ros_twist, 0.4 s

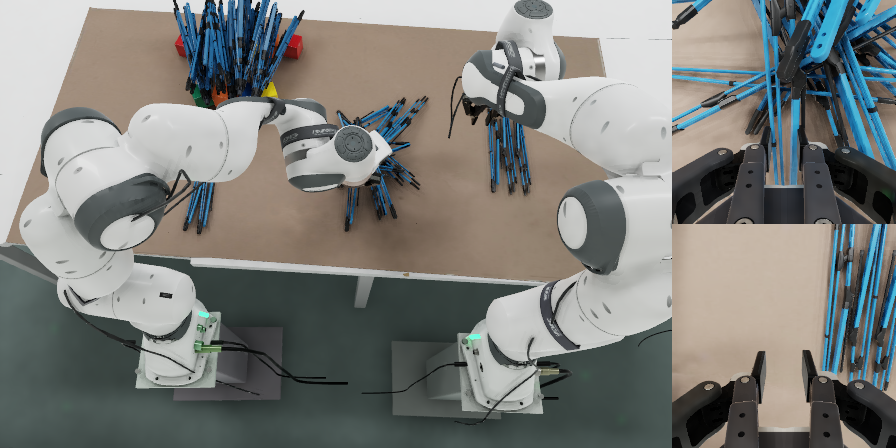R 516 -324 122, 0 0 -100, -1 -100 0, 32. L 355 -13 45, 26 -2 -96, -7 -100 0, 24. Camera -188 -4 1097, 38 2 -93, 7 -100 0

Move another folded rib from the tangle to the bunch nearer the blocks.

right_twist: {linear: {x: 0.000, y: 0.000, z: 0.000}, angular: {x: 0.00, y: 0.00, z: 0.00}}
right_gripper: {position: 0.032}
left_twist: {linear: {x: 0.000, y: 0.002, z: 0.001}, angular: {x: 0.01, y: 0.00, z: 0.00}}
left_gripper: {position: 0.000}
